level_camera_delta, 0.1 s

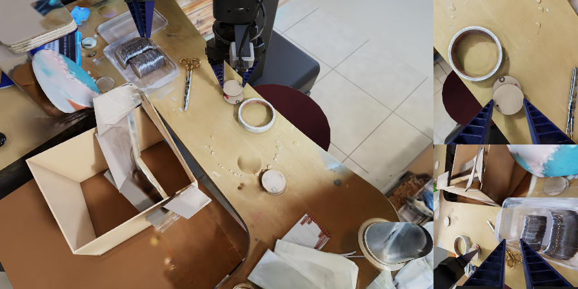R -159 433 496, 2 80 -60, -66 46 59, 23. L 40 518 425, 2 94 -34, -100 0 -6, 48. Camera 549, 0 89 46, 100 0 0

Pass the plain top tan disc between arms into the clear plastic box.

R509492497496499500499 L496481501508496510495
